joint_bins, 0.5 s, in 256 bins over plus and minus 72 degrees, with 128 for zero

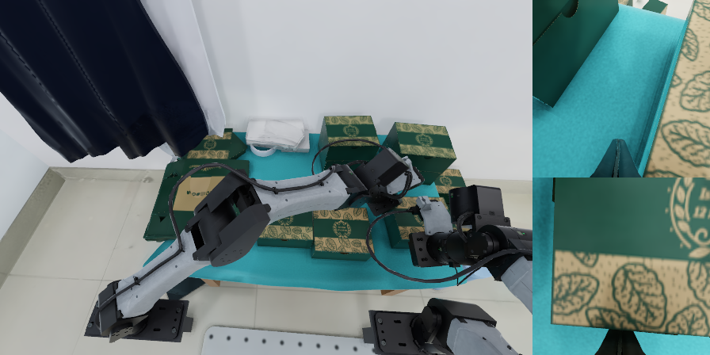R joints -5 49 27 -51 -3 -11, 169 -315 53, 30 4 -95, 11 -99 0, 0. L joints -62 149 125 -18 2 7, 311 -287 49, 31 -67 -67, -93 -37 -6, 0. Camera -22 6 623, 55 5 -83, 5 -100 -3

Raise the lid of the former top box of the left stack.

128 127 129 127 128 128 0 128 128 125 131 128 128 1
